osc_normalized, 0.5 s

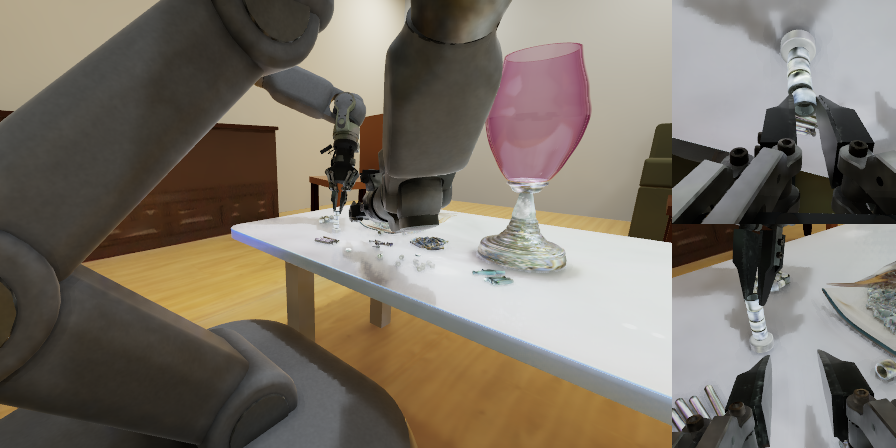R 267 42 58, 47 81 -34, 87 -50 0, 30. L 289 134 60, -39 -23 -89, 50 -87 1, 14. Camera -287 -452 217, 68 70 -23, 72 -70 0

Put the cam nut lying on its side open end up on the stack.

[0.000, 0.000, 0.000, 0.000, 0.000, 0.000, 0.35, 0.006, 0.004, 0.008, 0.000, 0.000, 0.000, 0.73]
